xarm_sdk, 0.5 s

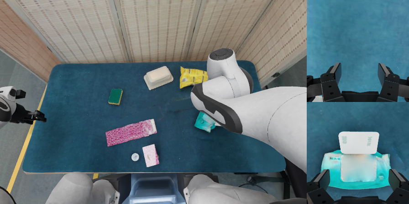R 376 -352 176, -21 -28 -94, -82 58 0, 85. L 346 512 208, -1 0 -100, 10 -100 0, 54. Camera 139 -45 864, 38 1 -93, -5 -100 -3
right.set_servo_cartesian([376.4, -351.9, 175.6, 179.7, -20.4, -125.2])
right.set_gripper_position(848)
left.set_servo_cartesian([345.9, 512.1, 208.2, 179.8, 0.4, 5.6])
left.set_gripper_position(541)

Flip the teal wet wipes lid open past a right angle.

finish()
